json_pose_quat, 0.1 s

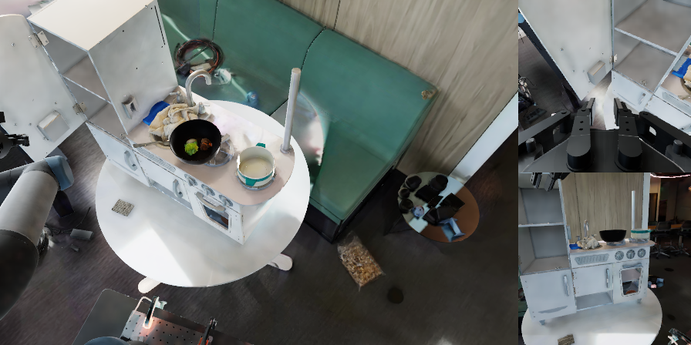R 394 506 716, 59 37 -71, 46 -88 -8, 26. Camera 52 -321 1535, 49 18 -85, 35 -94 0
{"arm": {"position": [0.394, 0.506, 0.716], "rotation": [0.126, -0.903, -0.206, -0.356], "gripper": 0.026}}

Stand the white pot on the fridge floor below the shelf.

{"arm": {"position": [0.384, 0.493, 0.716], "rotation": [0.136, -0.901, -0.217, -0.349]}}
